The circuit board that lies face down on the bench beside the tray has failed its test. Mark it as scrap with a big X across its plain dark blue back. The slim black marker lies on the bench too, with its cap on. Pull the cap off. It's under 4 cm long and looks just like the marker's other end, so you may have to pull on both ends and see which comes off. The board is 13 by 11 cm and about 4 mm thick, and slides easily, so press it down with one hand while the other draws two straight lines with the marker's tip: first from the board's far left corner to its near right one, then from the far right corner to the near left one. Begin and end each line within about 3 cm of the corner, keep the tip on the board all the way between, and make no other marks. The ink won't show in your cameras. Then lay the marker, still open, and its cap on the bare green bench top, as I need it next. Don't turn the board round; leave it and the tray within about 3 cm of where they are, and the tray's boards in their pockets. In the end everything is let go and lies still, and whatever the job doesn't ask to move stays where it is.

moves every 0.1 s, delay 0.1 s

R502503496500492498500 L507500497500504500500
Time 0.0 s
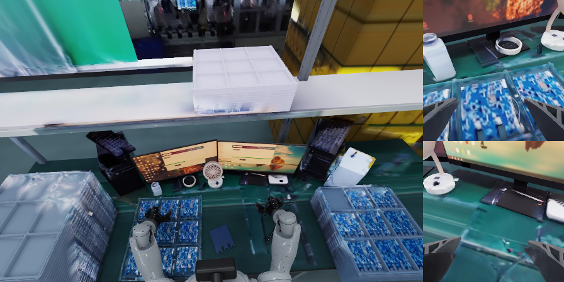C547 R568780384476558578596500530079e561775268 L418784376519559579597500477079e437776259

R504506492499484496500 L514500493500509500500
R510510489498483495494 L516500491500511501494
R510510489498482495494 L516500491500510501494
R510510489498482495494 L517500492500510501493e496499498
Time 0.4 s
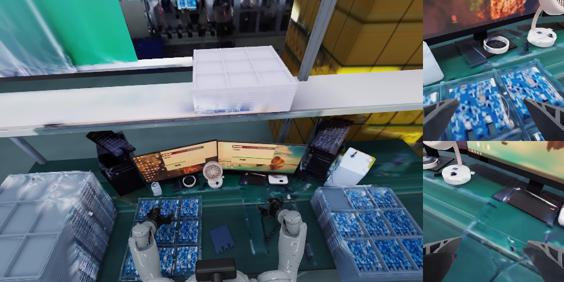C547 R568781381462559571587496550076e570772268 L423783374527558576594500466075e434776258

R510510490498482494500 L517500491499511501500e494499498
R509509491498482495495 L516500492500510500494
R508509491498482495500e540477500 L516500492500510500500
R508508491499482495495e541474499 L517502491499510500495
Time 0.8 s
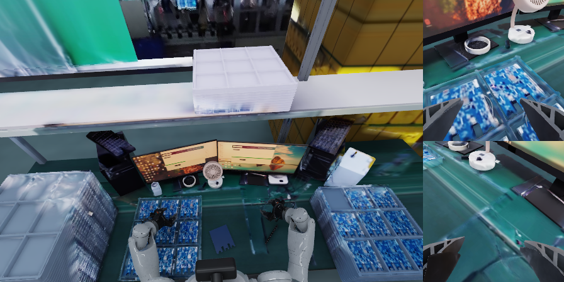C547 R571785377448563558569492571070e582767270 L430783371538558572588500453068e432775257

R510512488498482493500 L516501491499511501500
R508512488497482494495 L517501491500511501494e479494494
R507509490498482495500e527475510 L516501491500510501500e477493493
R508507491499482495495e528472510 L516503490499510501494
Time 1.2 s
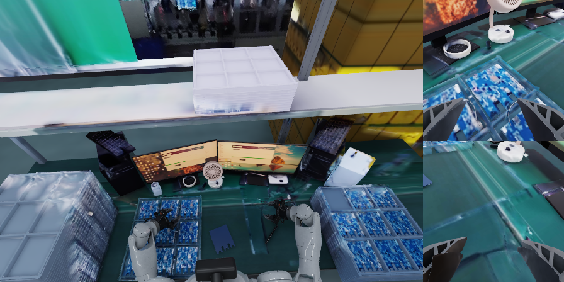C547 R573788372440568542547488587064e594758272 L437782368548558565580500440061e427774255

R510510489498482494500 L517502491499511501500
R508509490498481495494 L517501491499511501495
R508507491498482495500e515477517 L516500492500511500500e478491499
R508506492499482495495e516474517 L516500492500510500494e476489498
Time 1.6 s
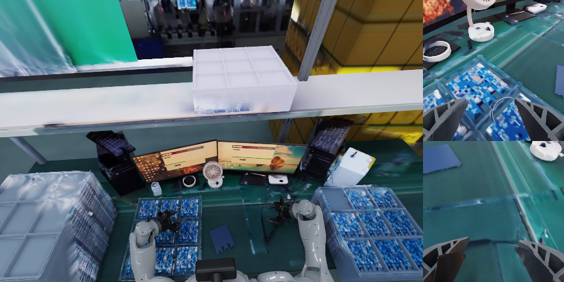C547 R576792368435573523520487597058e602750277 L444782364557559557570500429055e421772255

R510508490498482494500 L514504491499510502500
R508508490498482495495 L517502491500511501494
R508507491499482495500 L517500492500511500500
R510508491498481494495 L517500492500510500495e479488504
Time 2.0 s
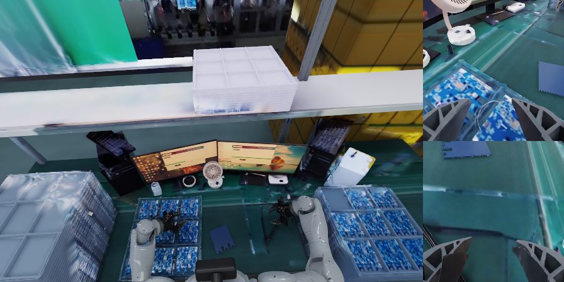C547 R578795364436577505493488599052e607740284 L451783361565560548559500419048e414768255

R510508491498481494500e509467522 L516500492500510501500e475486504
R511506491499482493495 L515503490499511502495
R510506491499482494500 L517501491499511501500
R508506491499482495495 L517500492500511500494
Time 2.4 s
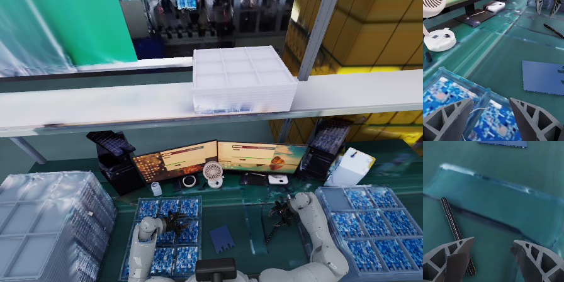C547 R581798359443581487465491593047e609728292 L458783357571560537547500412042e407765257

R511506492499482494500 L516500492500511500500e483488509
R510504493499483494495 L515500492500509500494e480485509
R508504494499486495500 L511502493500508502500
R504503496500488497500 L510502494500507501500
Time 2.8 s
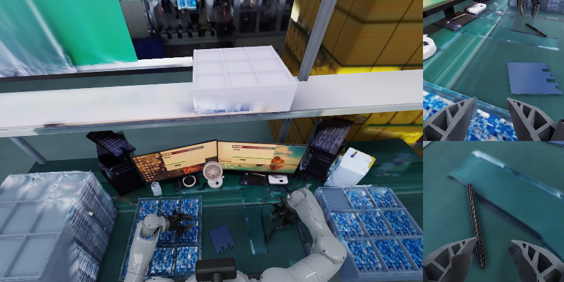C547 R584801356454584473443495582041e609721299 L464782354575560527534500406035e402761261

R502502498500493498500 L505500498500504500500
R502501498499495498500 L504500498500503500500e489490505
R502502497499494498500 L505500498500503500500e487488505
R503502498500494498500 L504502497500504502500
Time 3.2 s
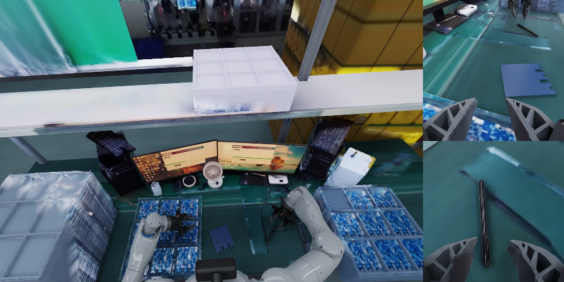C547 R585802354460586467434498575040e608718302 L467782353577560523528500404034e400759263

R502502498500494499500 L505501497500504501500
R502502497500493499500 L505500497500504500500
R502502497500494498500 L505501497500503500500
R501501499500497498500 L503501499e493493503
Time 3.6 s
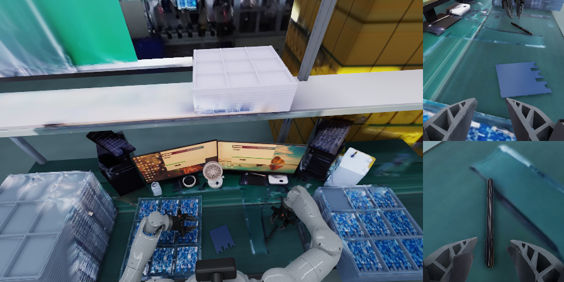C547 R587803353464586464428499569040e607717303 L469782352578560519523500403034e398757265

Re498495504 Le493493502
Re498495504
hold
hold
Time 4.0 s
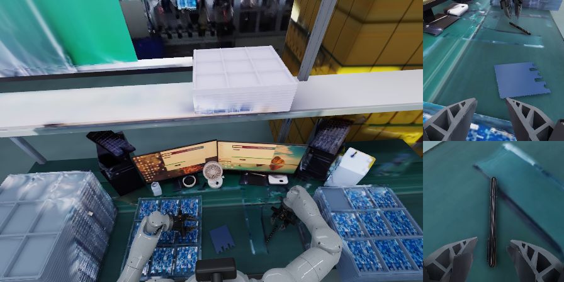C547 R587803353466587464427500568040e607715304 L469783351578560518522500403034e397756265

hold
hold
hold
hold
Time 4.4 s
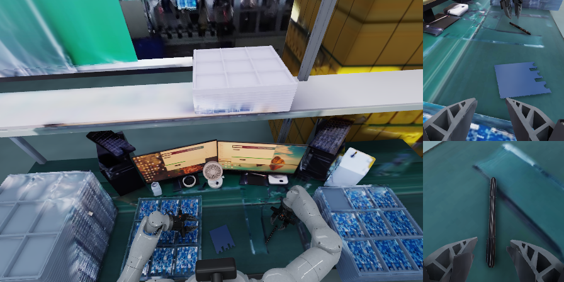C547 R587803353466587463427500568040e607715304 L469783351578560518522500403034e397756265

R501502500500500501492
R501505500500499501492
R502506500
R502507500
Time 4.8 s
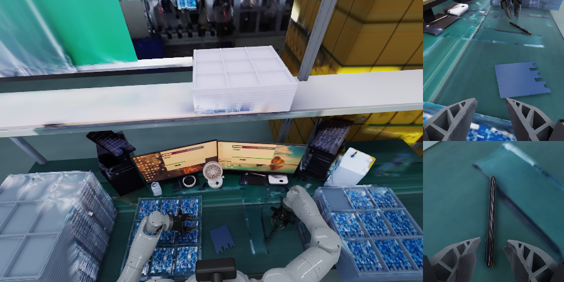C547 R587804353466586463426499567033e606715305 L469783351578560518522500403034e396756265

R503507500e496494507
R503507500e496493508
R505504501499500499494
R504504501499501499494
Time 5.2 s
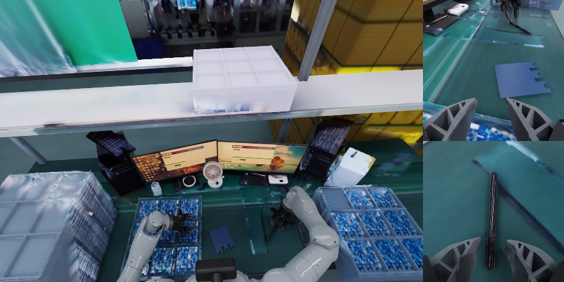C547 R587806353465586463426499567032e605715307 L469783351578560518522500403034e396756265

R503506500
R503507500
R502507500
R503506500e497496505
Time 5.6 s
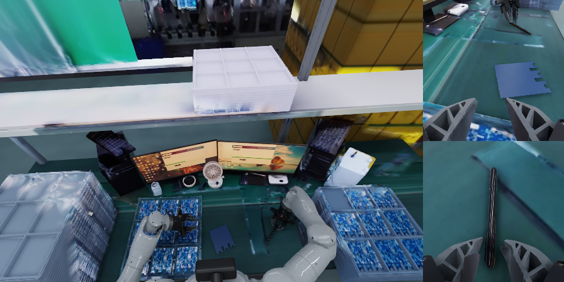C547 R587808354466586463426500567028e604715308 L469783351578560518522500403034e396756265

R502505499e497495505
R503503500
R502503501
R502503500
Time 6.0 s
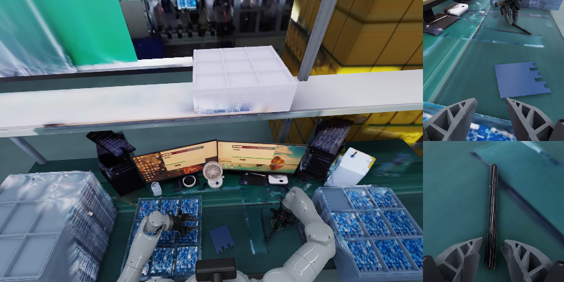C547 R587810354466586462426500567028e603714310 L469783351578560518522500403034e396756265

R502504499
R502504499
R502504499
R502504500
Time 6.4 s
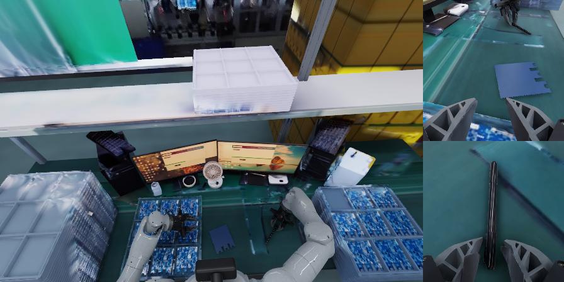C547 R587811354466586463426500567028e602715310 L469783351578560518522500403034e396756265

R500500500
R500500500500500500500
R500499499
hold
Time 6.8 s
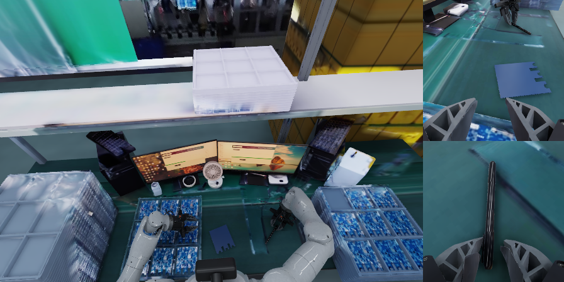C547 R587811354465586463426499567027e602715310 L469783351578560518522500403034e396756265

R502499500500500500490
R502499500500501500490
R502499500500501500478
R502500500500501499482
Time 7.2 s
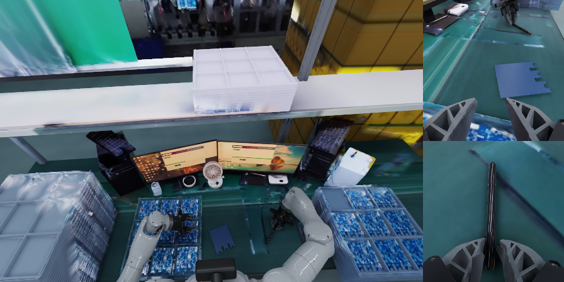C547 R587811354465586463426499567015e602715310 L469783351578560518522500403034e396756265

R502500500500500499491
R501500500500500500491
R501500500500500500491
hold
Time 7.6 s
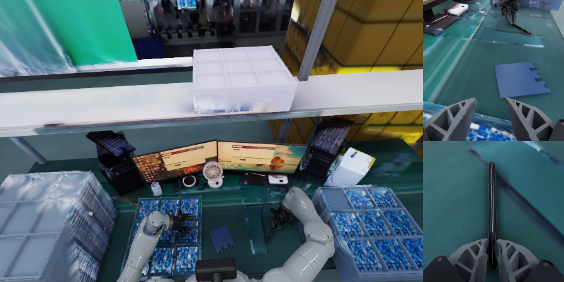C547 R587811354465586463426499567011e603715310 L469783351578560518522500403034e397756265

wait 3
R496486500500505500491 L508501502
R491472501500509500491 L517502504
R490472503501507501491 L517501503
R479484505501506502491 L515500502
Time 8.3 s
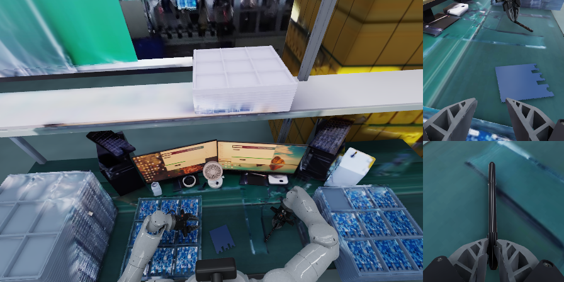C547 R586805354463586465431500573011e605712307 L473783352578560518523500403034e398757267

R468492505500507501491 L515501503
R461493506500507501491 L518501503
R473495504501503501491 L512500502e502500507
R474496504501503501491 L512500502e502500507
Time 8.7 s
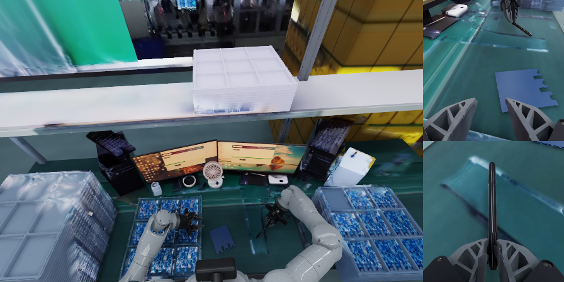C547 R574801355460586469439500579011e606710306 L478784354578560518522500403034e400759270

R468496505500507501491 L513502503
R461495505500507502491 L517502503
R473497503500503501491 L512501502
R473497503500503501491 L512501502
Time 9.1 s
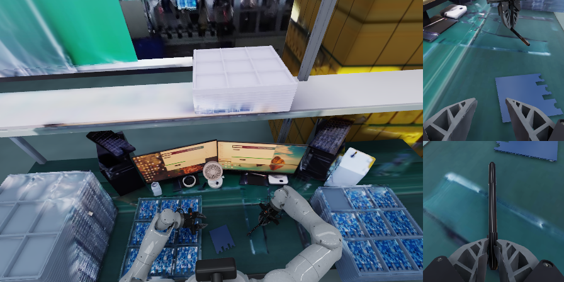C547 R563801357456586472446500584011e606709306 L483784355578560518522500403034e402760272

R466496505501506501491 L514501504
R459495505501507501491 L517501504
R473496503500504501491 L511501503
R473496503500503501491 L511501502
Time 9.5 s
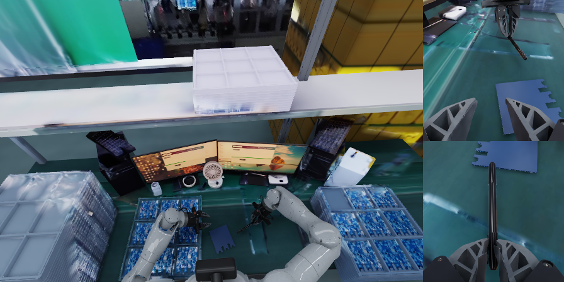C547 R552800358454586476454500589011e605709308 L488785356578560518522500403034e405761275

R467496505500506501491 L514502503
R458495504500506502491 L518501503
R473497503500503501491 L512501502
R473497502500503501491 L511501502
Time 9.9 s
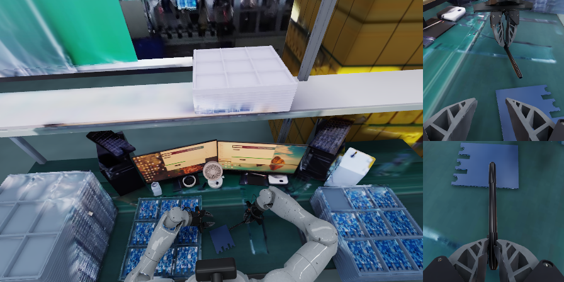C547 R540799360452585480462500592011e603709310 L494785358578560518522500403034e407762278

R467497504500507501491 L513502504
R459496503500507501491 L517501504
R473497501500503501491 L512501502
R473497501500503501491 L512503502
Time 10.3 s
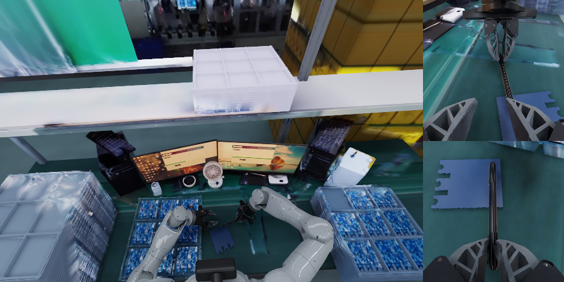C547 R528798361450585485471500596011e601710313 L498786359578560518522500403034e410764280

R472497503500506501491 L513505503
R469496501500504501491 L514504502
R476497501500504501491 L511503502
R485498500e497507502 L506502501
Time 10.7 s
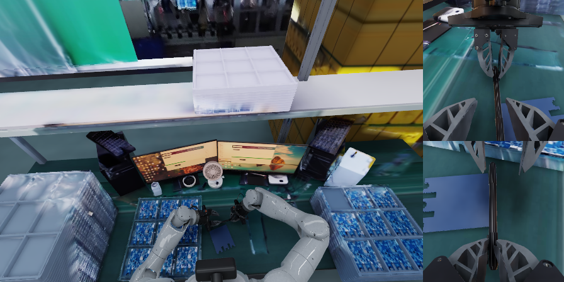C547 R519797363448585488478500598011e598711316 L503787360578560518522500403034e413765282

R493497499e500506500 L505506501500500500494
R495495499 L505509501500500500494
R497495499 L506510500
R497495499 L505509500
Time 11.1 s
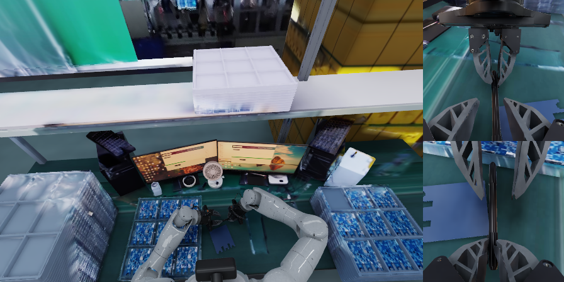C547 R516796363448585489479500598011e598712316 L505790361578560518522501403029e415765282

R498495500 L504508500
R498495500 L504507499
R498495500 L504506499
R497496500 L504506499
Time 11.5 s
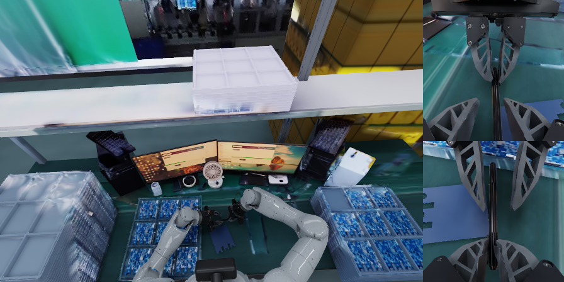C547 R516795362448585489479500598011e598712316 L506792361578560518522501403029e416766282

R497496500 L503506500
R498497500 L502504499
R498497500 L502502499
R498498500
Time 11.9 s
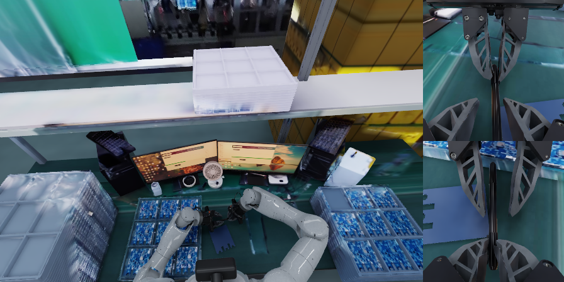C547 R515794362448585489479500598011e598711316 L507794361578560518522501403029e416766282

R498498500
R498499500
R499499500
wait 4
L501501498500500500492
L503502496500500500492
L503500497500500500475
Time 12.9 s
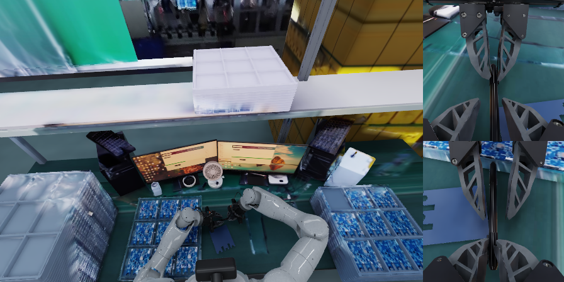C547 R515794363448585489479500598011e598711316 L507795361578560518522500403023e417767282

L501499498500500500479
L500499500500500500492
L500499500500500500492
L500499500500500500492
R501500500 L497499499
R503500500 L494499499
R505500501 L490499498
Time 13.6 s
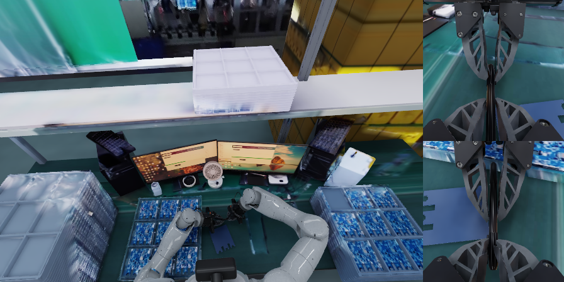C547 R515793362447584489479500598011e598711316 L507795360578560518522500403009e417767281

R508501503 L487499498
R512502504 L485500499
R511502504 L487500499
R508502502 L490500498
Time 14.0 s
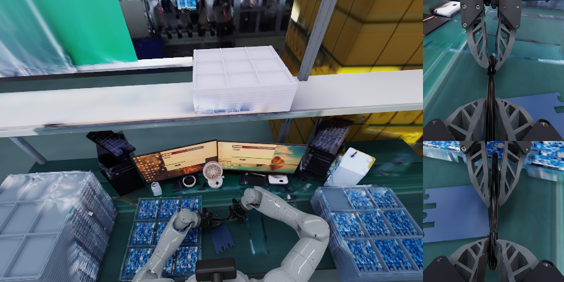C547 R516793363447584489478500598010e598711315 L503794359578560518522500403009e414766279

R506502502 L493500499
R506502501 L495499499
R506502501 L494499499
R507502501 L493499499
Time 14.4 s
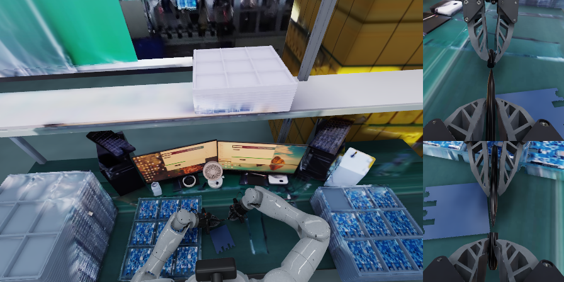C547 R518793363447584489478500598010e599711315 L501795358578561518522500403009e413766278

R507501502 L493499499
R507501502 L493499499
R505502501 L495499500
R504502501 L497499500
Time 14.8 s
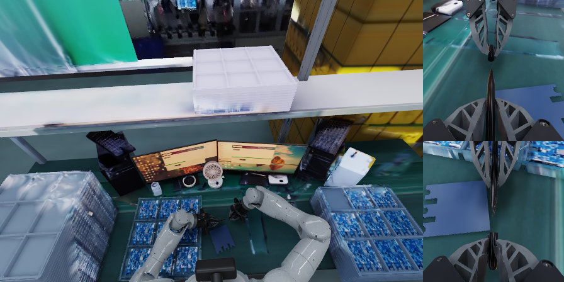C547 R519793363447584489478500598010e599711315 L499795358578561518522500403009e411765277

R503502501
R503502501
R503502500
R502501500
hold
